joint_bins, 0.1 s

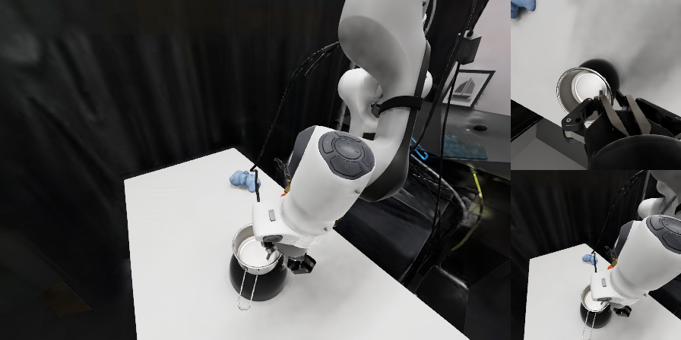R joints 23 25 -3 -121 -25 144 22, 542 169 101, 7 -23 -97, -34 91 -24, 32. Camera 713 357 540, -43 -70 -56, -85 53 -2

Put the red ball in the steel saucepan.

127 118 129 124 130 122 126 98
